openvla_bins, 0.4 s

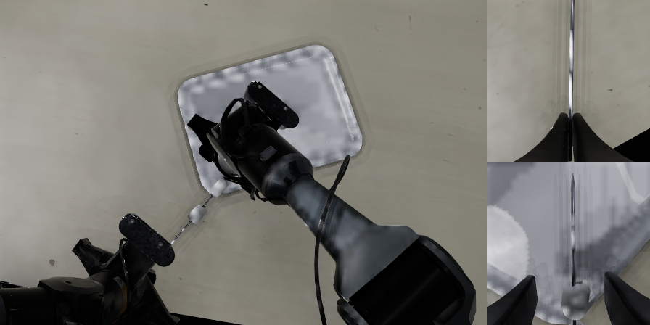R -10 2 870, -4 14 99, 78 62 -6, 49. L -138 157 832, 18 1 98, 77 62 -15, 1. Camera 888, 0 -24 -97

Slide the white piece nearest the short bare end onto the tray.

128 128 128 128 128 128 126 128 128 128 128 128 128 0
